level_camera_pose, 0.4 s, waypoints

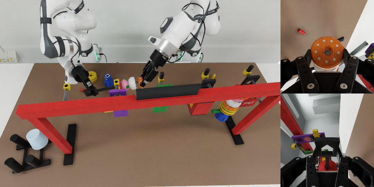R -206 652 483, 62 -4 -78, 12 99 4, 46. L 17 628 516, -55 72 -43, 8 -47 -88, 64. Camera 876, 1 81 58, 100 -2 0
R448663371562496422512599504046 L504657379445572457508453412064

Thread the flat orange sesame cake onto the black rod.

R448663371562496422512599504007 L505656380445571456511454412023
